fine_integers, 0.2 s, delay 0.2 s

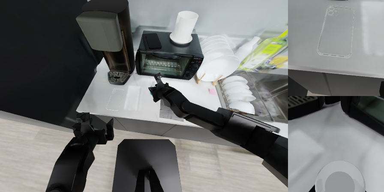R 522 -18 76, 70 49 -52, 57 -82 0, 28. L 320 214 111, 82 0 -58, -1 -100 -1, 92. Base. Camera 217 26 510, 50 0 -87, 0 -100 0
52208,-1806,7563,-23914,-7493,-13525,2807,31988,21352,11063,-27876,120,-14449,9155,0,0,0

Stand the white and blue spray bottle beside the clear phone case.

49347,8155,7705,-22961,-8764,-13137,1466,31984,21347,11044,-27882,119,-14443,9214,0,0,-3
